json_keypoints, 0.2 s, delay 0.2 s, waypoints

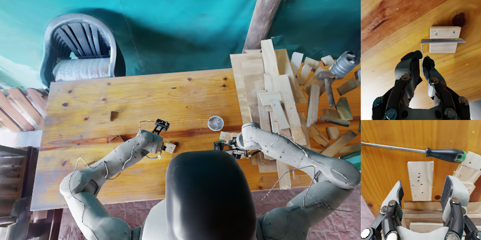R 339 -234 71, 0 18 -98, 100 -2 -1, 66. L 403 130 54, 19 -10 -98, -47 -88 0, 2. Camera 79 30 1180, 38 -2 -92, -8 -100 -2
{"right": {"points": [339.6, -254.7, 189.5, 296.6, -232.7, 71.6, 382.1, -234.6, 71.1]}, "left": {"points": [380.8, 141.2, 171.5, 398.3, 120.0, 54.2, 408.4, 139.1, 54.3]}}

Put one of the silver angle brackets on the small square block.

{"right": {"points": [336.5, -271.8, 191.0, 294.3, -250.2, 72.7, 380.0, -251.2, 73.0]}, "left": {"points": [374.1, 125.0, 171.6, 391.9, 104.2, 54.4, 401.2, 121.9, 54.3]}}
